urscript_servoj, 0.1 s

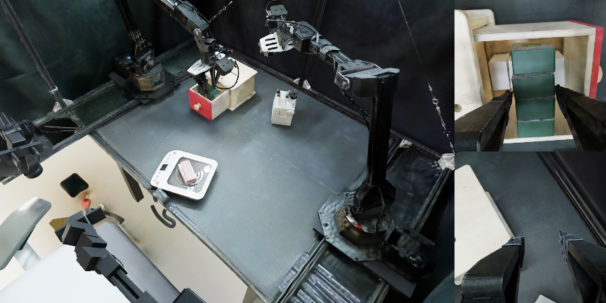R joints -29 27 -21 0 40 0, 300 91 192, 33 60 -73, 88 -47 1, 31. L joints 16 -11 37 -2 57 15, 78 191 103, 0 -12 -99, -100 -2 1, 37. Camera -522 -440 794, 47 42 -77, 68 -74 1
servoj([-0.5086, 0.4698, -0.3663, 0.0002, 0.7039, 0.0006]) # right
rq_move(134) # right
servoj([0.2808, -0.1920, 0.6396, -0.0325, 1.0032, 0.2595]) # left
rq_move(111) # left

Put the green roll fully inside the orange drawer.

servoj([0.2718, -0.1619, 0.6650, -0.0275, 0.9480, 0.2604]) # left
rq_move(149) # left
